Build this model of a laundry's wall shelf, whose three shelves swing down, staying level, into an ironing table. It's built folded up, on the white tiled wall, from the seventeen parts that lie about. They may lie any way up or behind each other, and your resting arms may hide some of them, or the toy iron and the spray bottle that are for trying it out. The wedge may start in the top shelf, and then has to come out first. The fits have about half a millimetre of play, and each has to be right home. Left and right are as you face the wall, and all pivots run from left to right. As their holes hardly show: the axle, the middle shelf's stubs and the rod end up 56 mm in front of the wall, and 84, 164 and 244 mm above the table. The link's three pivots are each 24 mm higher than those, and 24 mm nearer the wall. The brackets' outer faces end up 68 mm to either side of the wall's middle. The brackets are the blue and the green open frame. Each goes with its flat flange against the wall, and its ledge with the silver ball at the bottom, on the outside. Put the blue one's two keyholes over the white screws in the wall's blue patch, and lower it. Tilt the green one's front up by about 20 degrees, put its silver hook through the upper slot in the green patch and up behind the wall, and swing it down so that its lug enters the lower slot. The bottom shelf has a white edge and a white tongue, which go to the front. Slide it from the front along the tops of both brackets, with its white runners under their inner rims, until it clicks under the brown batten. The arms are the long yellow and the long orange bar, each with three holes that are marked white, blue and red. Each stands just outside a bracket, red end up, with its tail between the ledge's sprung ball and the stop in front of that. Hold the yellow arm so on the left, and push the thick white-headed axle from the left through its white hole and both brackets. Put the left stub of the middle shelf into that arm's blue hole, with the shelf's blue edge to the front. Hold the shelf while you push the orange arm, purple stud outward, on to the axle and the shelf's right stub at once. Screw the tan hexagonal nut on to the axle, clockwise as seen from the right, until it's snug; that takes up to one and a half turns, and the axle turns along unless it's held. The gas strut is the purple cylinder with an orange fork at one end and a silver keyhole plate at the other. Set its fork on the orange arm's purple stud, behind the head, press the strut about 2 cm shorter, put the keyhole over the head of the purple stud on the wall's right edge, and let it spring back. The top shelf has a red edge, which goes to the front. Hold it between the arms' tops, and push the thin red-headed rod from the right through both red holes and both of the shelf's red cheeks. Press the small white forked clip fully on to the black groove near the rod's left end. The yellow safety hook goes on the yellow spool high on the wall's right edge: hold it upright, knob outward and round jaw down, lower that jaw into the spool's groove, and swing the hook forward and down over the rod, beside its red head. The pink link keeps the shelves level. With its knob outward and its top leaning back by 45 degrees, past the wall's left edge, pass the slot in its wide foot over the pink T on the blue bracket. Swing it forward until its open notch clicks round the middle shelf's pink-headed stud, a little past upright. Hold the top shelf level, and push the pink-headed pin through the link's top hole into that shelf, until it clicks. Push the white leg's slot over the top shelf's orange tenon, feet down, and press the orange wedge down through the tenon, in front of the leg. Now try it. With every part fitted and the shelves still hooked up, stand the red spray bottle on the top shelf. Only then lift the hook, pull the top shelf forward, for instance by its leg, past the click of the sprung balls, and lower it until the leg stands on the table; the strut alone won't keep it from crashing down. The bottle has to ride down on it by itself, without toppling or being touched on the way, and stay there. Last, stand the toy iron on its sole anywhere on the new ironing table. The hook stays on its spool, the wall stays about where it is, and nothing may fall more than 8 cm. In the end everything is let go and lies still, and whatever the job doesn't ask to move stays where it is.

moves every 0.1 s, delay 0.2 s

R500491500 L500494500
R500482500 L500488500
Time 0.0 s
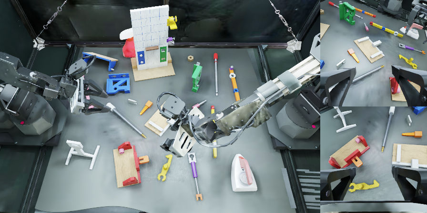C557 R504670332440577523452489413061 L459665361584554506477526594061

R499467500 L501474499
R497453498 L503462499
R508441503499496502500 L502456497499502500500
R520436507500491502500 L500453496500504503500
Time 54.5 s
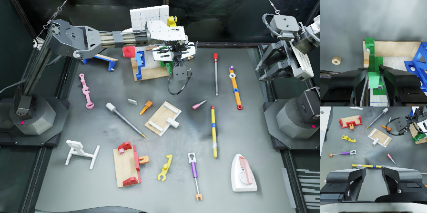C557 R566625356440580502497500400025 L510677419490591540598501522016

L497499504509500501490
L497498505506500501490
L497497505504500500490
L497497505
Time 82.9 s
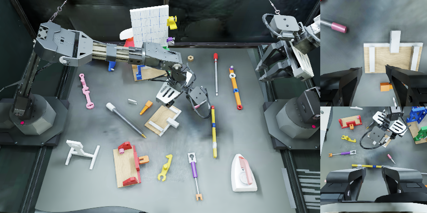C557 R566625356440580502497500400026 L511688376499600501561500580039

L499502501
hold
hold
hold
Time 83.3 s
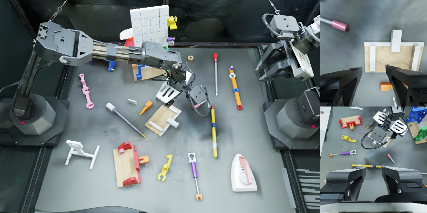C557 R566625356440580502497500400026 L511688376499600500560500580039

L499510500
L500517499
L500518500
L500516500
L500514500
L499513500
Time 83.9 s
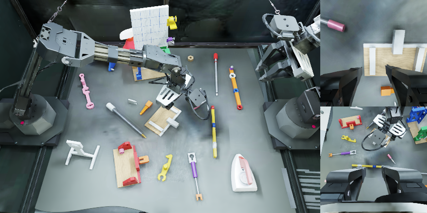C557 R566625356440580502497500400026 L511693376499600500560500580039

L499512500
L499511500
L500510500
L499510500
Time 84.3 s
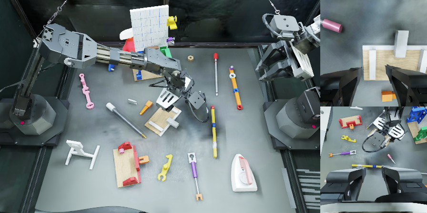C557 R566625356440580502497500400026 L511696376499600500560500580039

L500509500
L500505500
L499504500
L499502500
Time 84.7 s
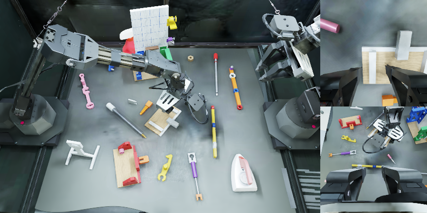C557 R566625356440580502497500400026 L511699376499600500560500580039

hold
hold
L500501500500500500461
L500501500500500500461
L500501500500500500475
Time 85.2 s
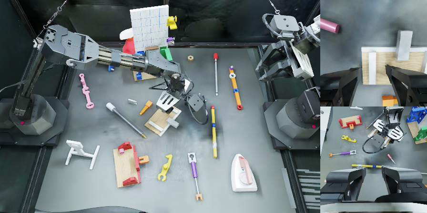C557 R566625356440580502497500400026 L511699376499600500560501580032

L499501499500501500489
L499501499500501500489
L500501499500500500489
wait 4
R491502500506497497506 L499492500
R482502501511493496506 L499484500
R473502499518488493500 L500470500499499498490
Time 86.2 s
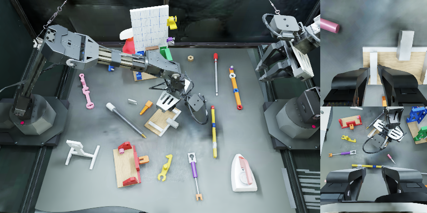C557 R566626356441581502497501400027 L511699377499600500560500580011

R470500499523486492500 L503456499499498494490
R469500498527483491500 L508443502497494484490
R470499498529482491500 L510439505495490477490
R471497500530482491500 L511441509494487471490
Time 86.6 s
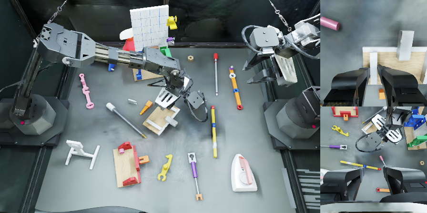C557 R557628356449585513512522403031 L510693376500600499559501581011

R473496500531482490500 L511443511493485469490
R474497500531482490500 L513445511492484468490
R475497501530482491500 L513447511492484467490
R475497502530482491500 L513448511493485469490
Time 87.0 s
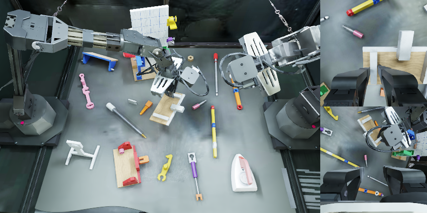C557 R547629356456584533539551423031 L513676378531595493544492589011

R476497503530482491500 L513449512494487471490
R476499506530483492500 L511454510495490477490
R476501508529483492500 L509459509496492482490
R478504512526485493500 L506466507497494487490
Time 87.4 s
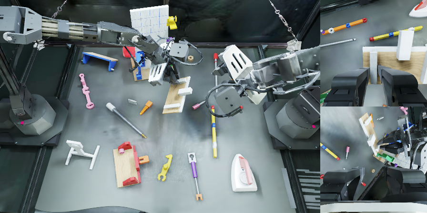C557 R538630357458574552563565458031 L517661381562578493524489596011

R481508514523486493500 L505470506499496490490
R486509516515492496500 L503479505500498493490
R489509516508496499500 L502485503500499496490
R495505513503500500500 L501490502
